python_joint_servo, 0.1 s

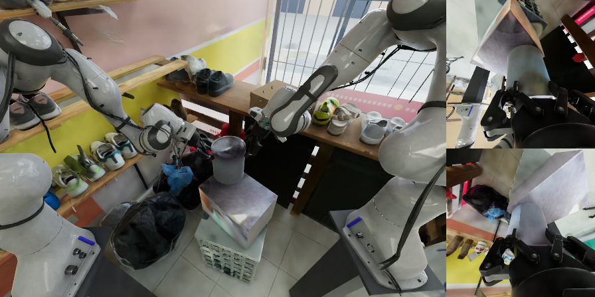R joints -16 40 42 -139 -19 180 -57, 415 -127 -9, 1 46 -89, -100 -3 -2, 79. L joints 13 56 -47 -132 14 191 61, 414 26 -8, 4 -66 -75, 100 3 2, 82. Camera -235 0 624, 73 -3 -69, -6 -100 -2
right.servo_j([-0.285, 0.707, 0.741, -2.422, -0.336, 3.138, -1.000])
right.gripper.move(0.079)
left.servo_j([0.228, 0.971, -0.819, -2.300, 0.236, 3.339, 1.057])
left.gripper.move(0.082)

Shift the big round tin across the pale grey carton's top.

right.servo_j([-0.292, 0.807, 0.790, -2.291, -0.337, 3.105, -1.033])
left.servo_j([0.292, 1.158, -0.912, -2.179, 0.305, 3.328, 1.112])
left.gripper.move(0.083)
